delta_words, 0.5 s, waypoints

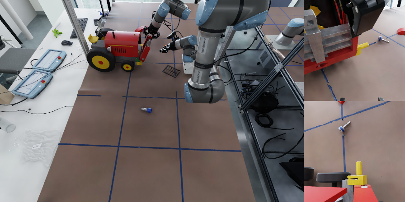R -33 793 1191, -36 89 27, 91 40 -10, 50. L 87 864 1132, -67 59 44, 56 3 82, 52. Camera 1009, 0 83 56, 100 0 0

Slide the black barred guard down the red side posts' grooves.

R right 51 up 81 away 12 tipaway 1 ccw 25 tipright 3 close 1 L right 40 down 20 near 43 tipnear 23 cw 21 tipright 1 close 35
